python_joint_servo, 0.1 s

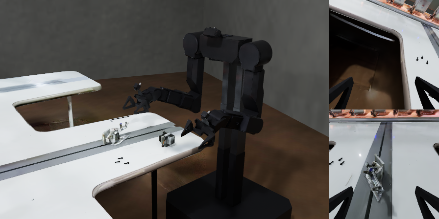R joints 1 4 -2 -114 -6 0 44, 555 -230 134, 93 0 -37, -1 -100 -3, 99. L joints -2 2 6 113 13 6 -43, 552 226 121, 93 0 -38, 12 -95 28, 99. Torso joints 63. Base. Camera 1549 1247 783, -60 -72 -34, -77 64 0
right.servo_j([0.021, 0.077, -0.043, -1.984, -0.109, -0.008, 0.769])
right.gripper.move(0.099)
left.servo_j([-0.032, 0.043, 0.104, 1.973, 0.220, 0.100, -0.753])
left.gripper.move(0.099)
torso.move(0.063)
base.move(0.000, 0.000, 0.000)

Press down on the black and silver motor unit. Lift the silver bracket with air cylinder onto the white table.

left.gripper.move(0.100)
base.move(0.008, -0.001, 0.006)
